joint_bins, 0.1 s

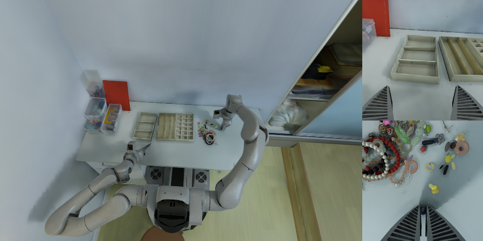R joints 45 -29 -157 -78 56 -15 62, 568 -310 14, 0 0 -100, 100 -4 0, 9. L joints 155 56 -67 -168 -115 31 56, 374 258 68, 78 -4 -63, 0 -100 7, 119. Camera -165 -32 1220, 55 2 -84, 6 -100 1

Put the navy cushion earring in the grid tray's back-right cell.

129 129 128 129 128 128 131 9 128 128 128 128 128 128 128 253
